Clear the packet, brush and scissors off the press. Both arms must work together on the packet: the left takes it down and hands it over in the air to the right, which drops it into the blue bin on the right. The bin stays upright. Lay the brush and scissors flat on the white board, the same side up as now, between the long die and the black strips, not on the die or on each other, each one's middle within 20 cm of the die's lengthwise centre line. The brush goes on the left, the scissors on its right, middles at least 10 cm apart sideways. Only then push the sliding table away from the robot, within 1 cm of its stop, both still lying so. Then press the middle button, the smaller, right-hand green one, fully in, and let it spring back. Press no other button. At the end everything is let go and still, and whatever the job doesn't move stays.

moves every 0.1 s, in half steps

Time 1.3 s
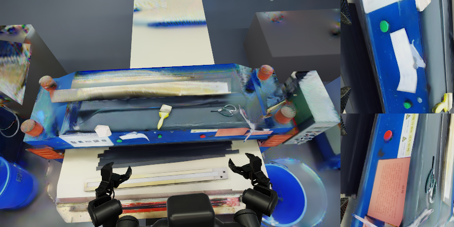C563 R595785335476557578595498531095e590777217 L430789325518558579598498479095e442777205

L498496505499504503500
L496490514496508505500
L491480530491516509500
L487470543490524515500
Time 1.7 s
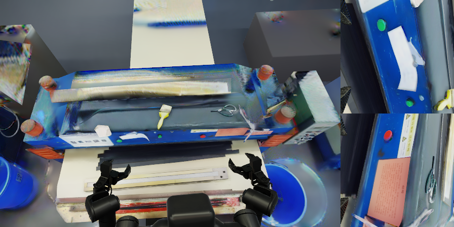C563 R595785335476557578595498531095e590777217 L429788327521562576596500473095e433776210

L482462551487528518500
L480462551485530519500
L479460554488530520500
L478462552487528518500
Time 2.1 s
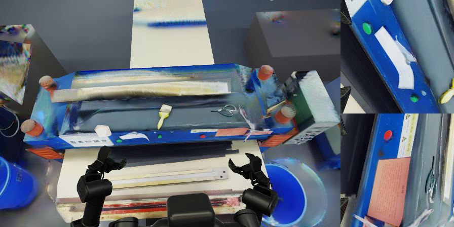C563 R595785335476557578595498531095e590777217 L426780338528573562586509450095e407761230

L480462551487528518500
L478460552488528520500
L478462552485528519500
L477460551485528519500
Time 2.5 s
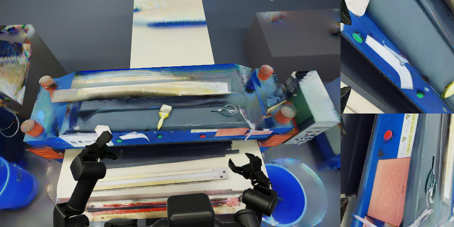C563 R595785335476557578595498531095e590777217 L423775347530582549574512434095e395744243

L475458552487526518500
L475458552487526518500
L474462553488528520500
L474462553488528520500
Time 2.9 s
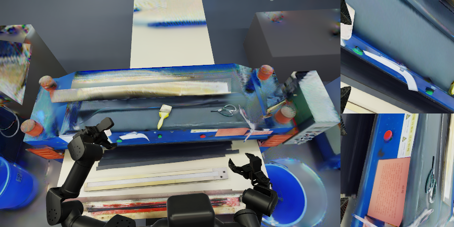C563 R595785335476557578595498531095e590777217 L419768356528590533556513418095e392729257

L472474546487526518500
L470484541486526516500
L461500532486526516500
L455510526488528515500e518466543
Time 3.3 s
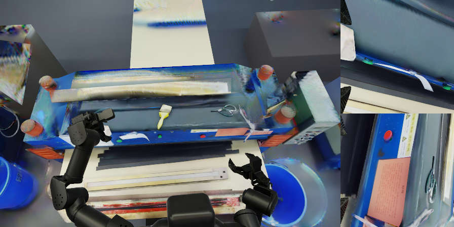C563 R595785335476557578595498531095e590777217 L412766364520597517534509406095e398723271

L455520517488524515500e515466533
L455518513490518515500
L466516509490516512500
L480510506494508506500
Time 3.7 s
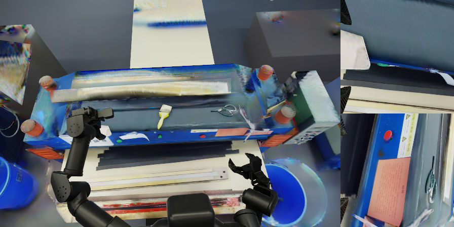C563 R595785335476557578595498531095e590777217 L404770366513599508520505402095e401719277

L487508505496506505500
L484508504496510505500e507480512
L484510504496510505500e507478512
L481504503497506506500
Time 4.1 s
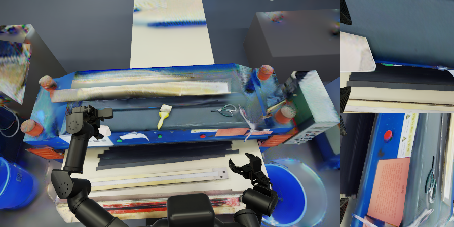C563 R595785335476557578595498531095e590777217 L401772367510599504514503401095e402717279

L488504504497504504500
L490506503497504504500
L488506502497504504500
L489506501497506504500
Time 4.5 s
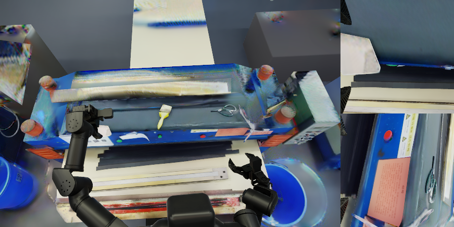C563 R595785335476557578595498531095e590777217 L399773368508600502510501401095e404716281

L492504502496504502500e505482509
L496502502e503482505
L494498501
hold
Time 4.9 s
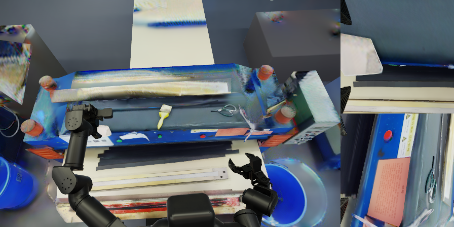C563 R595785335476557578595498531095e590777217 L398773368507600501509500400095e404714282

hold
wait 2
L500504500
L500508500500504500500
L500512500
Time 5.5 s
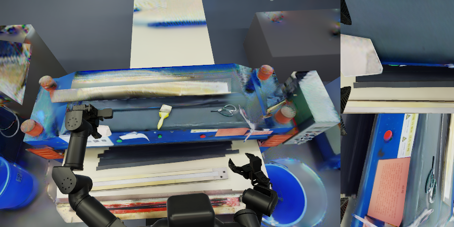C563 R595785335476557578595498531095e590777217 L398774368507600501508500400095e404714282

L500514500
L502514499500502500500
L502514499500504500500
L499514498e497490499
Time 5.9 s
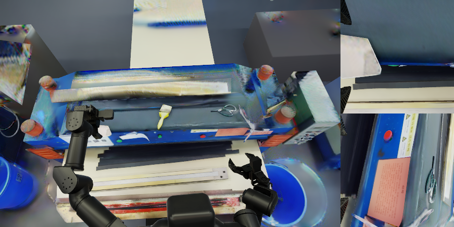C563 R595785335476557578595498531095e590777217 L399776368508600501506501400095e405715282

L497514499e497488499
L491510496499502503500
L495510498
L496512497
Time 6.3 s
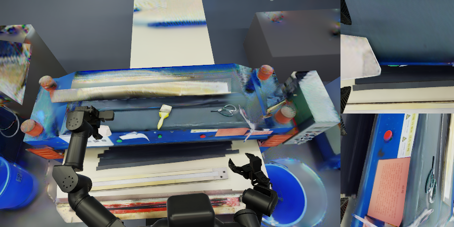C563 R595785335476557578595498531095e590777217 L398778368507600501504501400095e405713282

L498514496
L501516497
L499516498
L499514498
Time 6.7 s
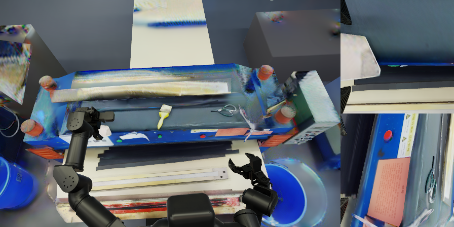C563 R595785335476557578595498531095e590777217 L398781368507600501504501400095e405714282

L501512497
L501512497
L501514497e500492500
L499514498e500492500
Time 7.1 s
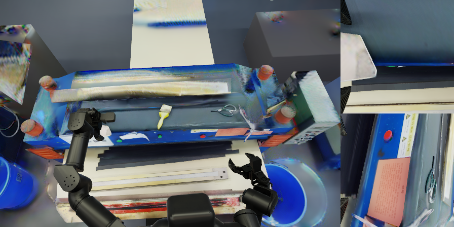C563 R595785335476557578595498531095e590777217 L399783368508600501504501400095e405714282

L492508498
L495508498
L499512498
L501516497
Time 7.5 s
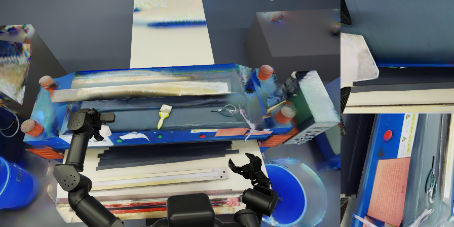C563 R595785335476557578595498531095e590777217 L398784369507600502504501400096e405714282

L500500500
L500500500500500500500
hold
hold
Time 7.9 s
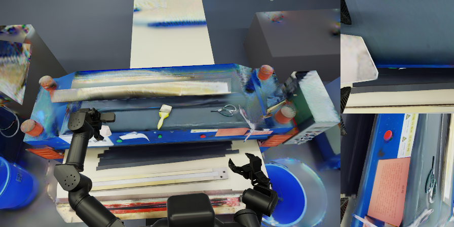C563 R595785335476557578595498531095e590777217 L398784369507600502504502400096e405714282

L496488497500500500460
L496472497500500500460
L497478499500500500461
L498494496498500501474
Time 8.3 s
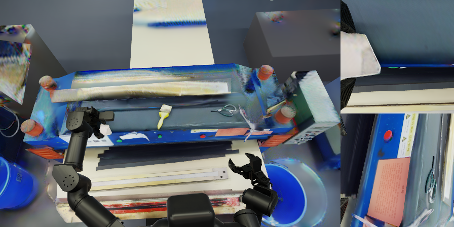C563 R595785335476557578595498531095e590777217 L398780369508600502504502400072e405712282

L498492496498500501481
L499482498500500500481
L499444503500498500481
L499412503
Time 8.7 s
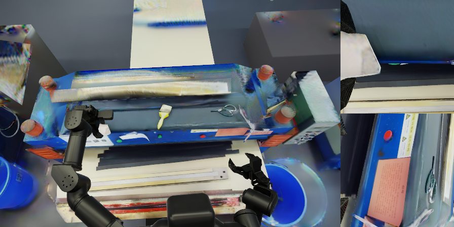C563 R595785335476557578595498531095e590777217 L398774368507600500505500400072e405711282

L500434509
L499474507
hold
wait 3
R494500501500498500500 L515498494504500498490
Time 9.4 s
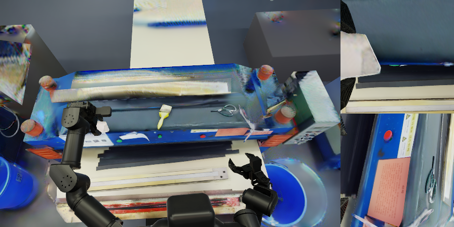C563 R595785335476557578595498531095e590777217 L398768369508600502505501400072e404708282

R486502503499496503500 L529498491506500494490
R473502505497492504494 L551496484510500490490
R467502506498488505494 L566496479511498487490
R467502506498488505495 L567494476510500488490
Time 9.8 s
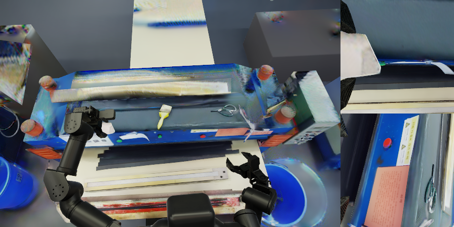C563 R591785336471558576594501535091e591777218 L407767366514599508507507401072e399709275

R468504508497490504493e523496508 L565496477510500488490
R464502508497490504495e525496509 L567494478511500487490
R468502508497490504500 L570494474513500486490
R480500506499492503500 L543498482508500494490
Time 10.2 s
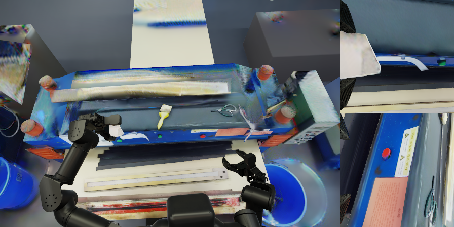C563 R584786337463558573591505542085e595777220 L422766362523596517509515402072e393710267

R478500505499492503494 L543498482508500494490
R472502506498490505495 L559494483510498490490
R465504507498488505500 L570494474511498487490
R478502505499494503500 L543498482507500492490
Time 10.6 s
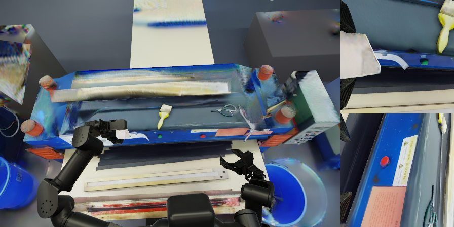C563 R579787338457558570588508548080e596777223 L433765359529593524512521403072e391710262

R475500504499494503494 L542498480507500492490
R470500507497490504495e520496512 L558494481510498488490
R465502507498488505495e525494516 L570494474511500487490
R485502506499494503500 L543496484507500492490
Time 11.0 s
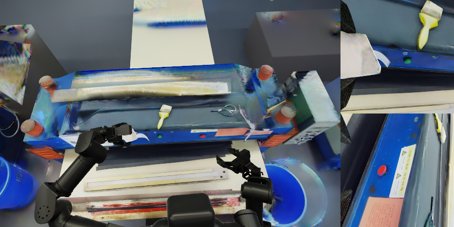C563 R573787339452557566584511552076e599777225 L443763356536588530514527405072e389711258

R482502505499494503494 L543498482505500493490
R470502507497490504495 L557496483510498490490
R463502506497488504500 L570498474511498487490
R478500505499494503500 L540500481507498492490
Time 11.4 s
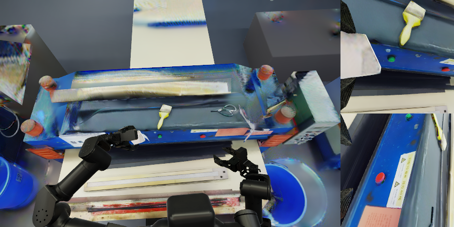C563 R569788340447557563581513557071e600777228 L454763353541583536518532407072e388711255

R477500503499492503495 L540506486508500494490
R470500503498490505495 L557508488510498490490
R466500504498488505500 L571512480510500488490
R466498504498488505493 L567518485511498487490
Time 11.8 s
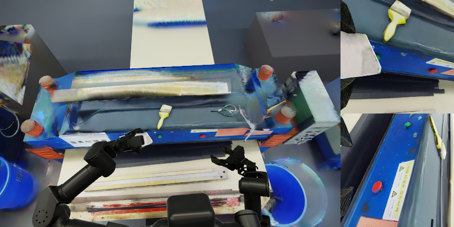C563 R562788341441556558576517562066e600777231 L467764351547576544522538410072e388713254

R467496502498488505494 L567524489511498487490e502528499
R466496500498488505500e516494517 L568528487509500486490e505532504
R468496499497490504490e516494517 L570534488509500486490
R475498500498492501491 L570538490510500485490
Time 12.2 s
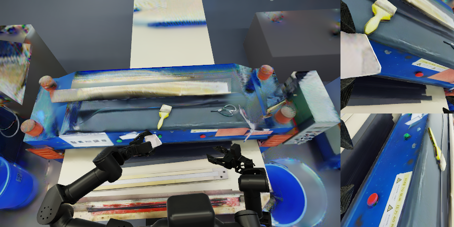C563 R556787340435555552571521567058e602776234 L480769350553567552528544415072e389718255

R471496502499492503493 L571538489510500485490
R482498500499494503500 L544528488502500492490
R484498499499494503491 L546526489505500493490
R479500500499494503492 L556526500510498490490
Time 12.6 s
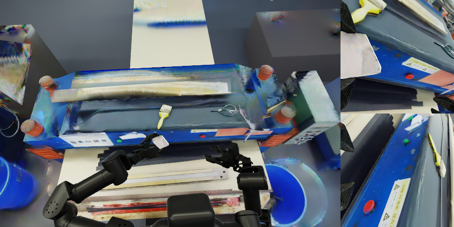C563 R552787340432554549568522570050e603776236 L490773350557559557533548419072e391723257

R472500499499494503494 L572540487509502486490
R481498499 L544526490504502491490
R485500501499496503500 L541530492502500492490
R483502502 L555528500510496488490
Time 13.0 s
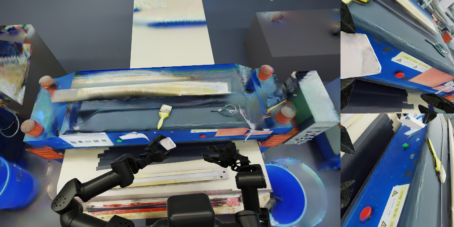C563 R548787340429553547565523572046e602776238 L501778350560551561537551422072e394730260

R478502501499496503500 L570540490509498486490e531566511
R485500501e508496507 L543528491504500491490e519546501
R487504505e508496507 L543526491504500491490
R489508508 L553526501512498489490
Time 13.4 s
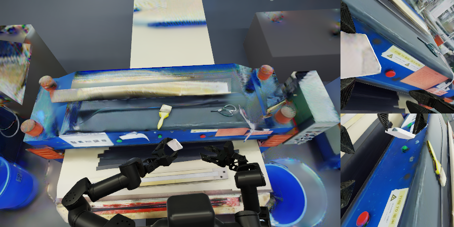C563 R545788341428553546564524573046e602776239 L511783350563542565541553426072e399739262

R482508505500498500500 L570540490509500486490
R488504504 L541532492502500492490
R490506507500498500494 L542526494504498491490
R485508510500500500494 L555526500511496487490
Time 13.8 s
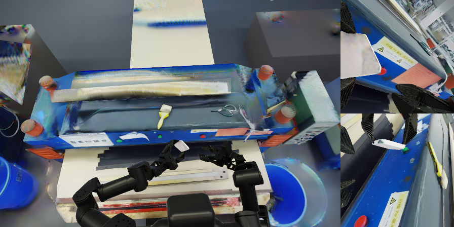C563 R543790342428553545563525573043e602776240 L521788350565532569546555430072e405748264

R483510511 L570540490509500486490
R488506507 L541530492503500494490e533542494
R490506507 L534524496503498494490e531540490
R491506509 L537520501506498490490
